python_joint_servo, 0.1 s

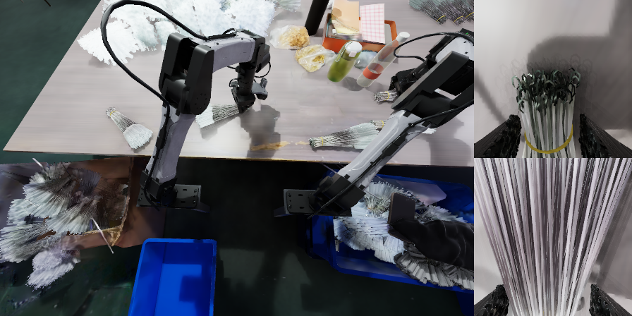R joints -40 149 136 -56 0 44, 450 -618 27, 26 -21 -94, -96 -13 -24, 57. L joints -34 139 117 -75 -4 35, 375 20 19, -5 14 -99, -93 -36 0, 43. Camera -73 -1 560, 37 4 -93, 5 -100 -2
right.servo_j([-0.691, 2.607, 2.370, -0.985, -0.001, 0.774])
right.gripper.move(0.057)
left.servo_j([-0.586, 2.426, 2.045, -1.307, -0.078, 0.610])
left.gripper.move(0.043)

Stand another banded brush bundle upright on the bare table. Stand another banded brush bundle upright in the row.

right.servo_j([-0.710, 2.561, 2.459, -1.127, -0.064, 0.798])
right.gripper.move(0.016)
left.servo_j([-0.574, 2.344, 2.079, -1.334, -0.064, 0.568])
left.gripper.move(0.000)
